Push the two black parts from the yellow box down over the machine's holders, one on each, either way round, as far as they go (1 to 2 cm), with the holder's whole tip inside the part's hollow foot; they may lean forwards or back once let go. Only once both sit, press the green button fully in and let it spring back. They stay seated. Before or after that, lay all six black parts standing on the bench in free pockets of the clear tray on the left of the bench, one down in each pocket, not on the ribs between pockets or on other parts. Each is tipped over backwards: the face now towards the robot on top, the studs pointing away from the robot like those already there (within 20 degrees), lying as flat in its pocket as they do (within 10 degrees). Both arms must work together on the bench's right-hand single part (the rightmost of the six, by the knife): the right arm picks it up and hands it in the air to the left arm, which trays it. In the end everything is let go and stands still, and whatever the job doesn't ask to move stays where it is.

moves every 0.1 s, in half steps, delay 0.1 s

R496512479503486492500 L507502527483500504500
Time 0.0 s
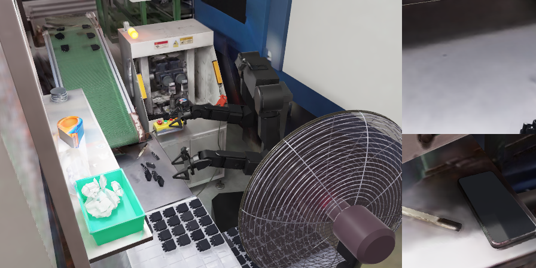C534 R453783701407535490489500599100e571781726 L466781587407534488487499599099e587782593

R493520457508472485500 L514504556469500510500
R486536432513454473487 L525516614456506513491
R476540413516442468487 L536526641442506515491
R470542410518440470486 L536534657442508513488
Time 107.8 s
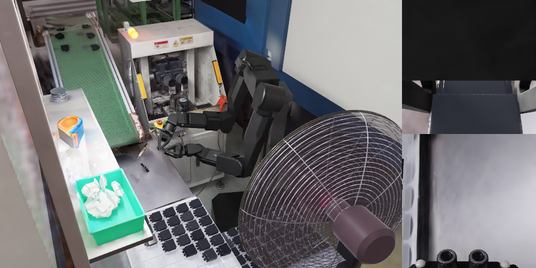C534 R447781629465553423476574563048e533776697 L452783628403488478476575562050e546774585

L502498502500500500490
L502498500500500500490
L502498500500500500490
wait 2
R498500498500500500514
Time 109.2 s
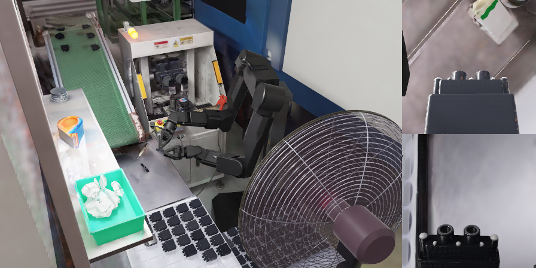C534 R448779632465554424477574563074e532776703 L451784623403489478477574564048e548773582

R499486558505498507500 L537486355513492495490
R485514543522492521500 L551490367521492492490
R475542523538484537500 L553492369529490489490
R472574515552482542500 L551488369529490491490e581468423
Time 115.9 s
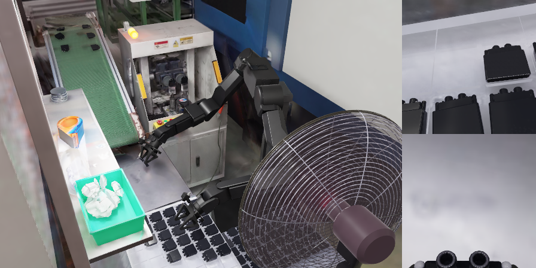C534 R424802632445569452437503577048e506759708 L477787510420544458463519591063e587740531

R566430502452518464490 L499500665483516510505e508566549
R570436500446522458490 L502504659485514510505
R575440497443522455490 L502504659481516510500
R570444488448518462490 L505504652481514508500
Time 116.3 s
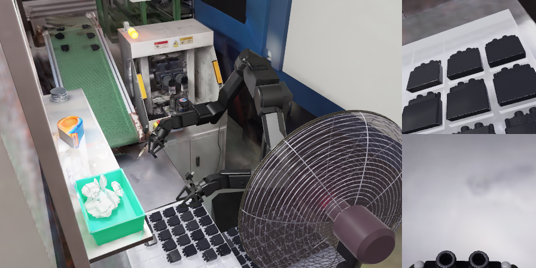C534 R436790633457566438454543578048e516767711 L476786540414529459469534589068e587752540

R562446487454516466490 L503504653481514508500
R543462497467512476490 L499500651481514510500
R530474501476510485490e530516503 L495498646481512510500
R520492504487506490490e510506517 L496500642479512510500e481560580
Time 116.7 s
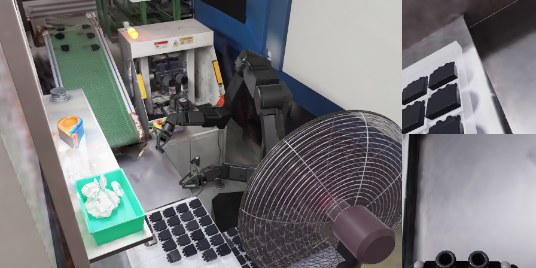C534 R446781630464555425474571565048e526773707 L477785569409515462474549583068e583763551

R511502509 L498508641479512508500e484558587
R509510513 L501516635479508506505
R505510513 L502516637479510504505
R507508509 L499512635477510505505
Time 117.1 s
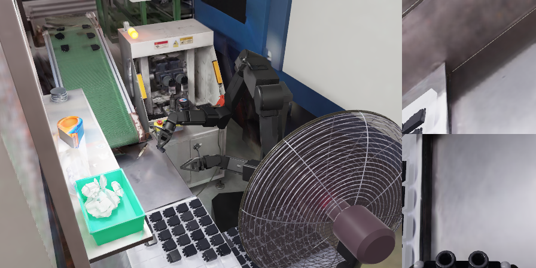C534 R447779629464553423476574563048e526773708 L477784598405501469476561575071e579774568

R507508509e497498524 L497506634477510507500
R507508507e495498524 L490512622479508506500
R503510508 L481512611481508504500
L462512568488504503500
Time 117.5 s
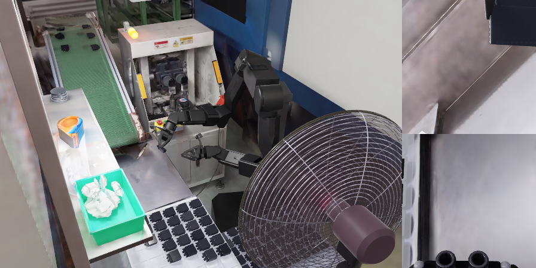C534 R447780631464554423477574563048e526773711 L476783625403490476476571566074e575780584

L448512534494502499500e457506539
L453508507
L469506492
Re493496511 L483506488
